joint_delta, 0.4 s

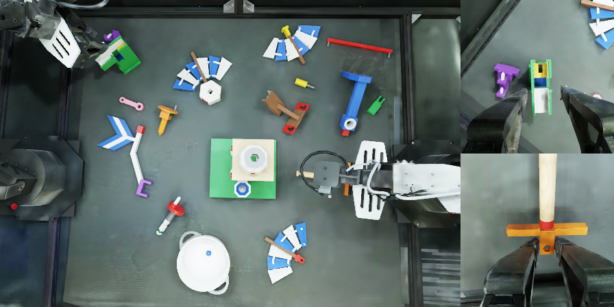R joints -3 -16 55 0 53 4, 6 -278 42, 0 -4 -100, 99 -10 0, 14. L joints 66 -16 40 -21 42 38, 287 288 138, 30 -39 -87, -77 -64 2, 34. Camera 2 -4 694, 9 2 -100, 1 -100 -2

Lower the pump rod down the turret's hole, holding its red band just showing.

R500475479501536500486
